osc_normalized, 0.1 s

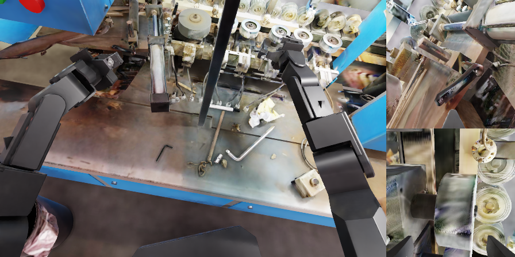R 775 -401 250, 95 -24 -21, 20 -6 98, 57. L 697 193 317, 84 -47 -27, -49 -45 -75, 0. Camera 230 88 766, 42 -16 -89, -18 -98 9

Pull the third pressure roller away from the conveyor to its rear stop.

[0.017, -0.006, -0.002, 0.000, 0.000, 0.000, -0.15, 0.002, 0.001, 0.003, -0.003, -0.007, 0.005, 1.00]
